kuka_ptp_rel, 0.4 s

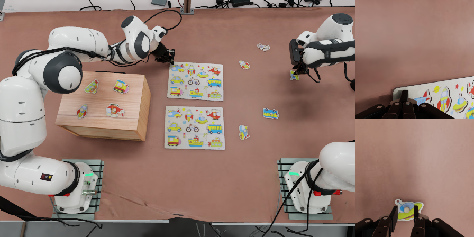R joints -26 20 22 -130 -16 148 -79, 531 -557 58, -1 -1 -100, 100 -5 -1, 29. L joints -11 53 -23 -90 -20 151 -6, 615 88 20, -1 -51 -86, -1 -86 51, 0. Camera -52 39 1041, 31 2 -95, 0 -100 -2

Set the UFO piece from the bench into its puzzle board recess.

R: PTP_REL {A1 0.74, A2 1.83, A3 -1.19, A4 0.30, A5 -1.05, A6 1.47, A7 0.53}
L: PTP_REL {A1 0.01, A2 -0.10, A3 0.00, A4 -0.05, A5 0.00, A6 -0.04, A7 -0.03}
L: GRIP(0.0)
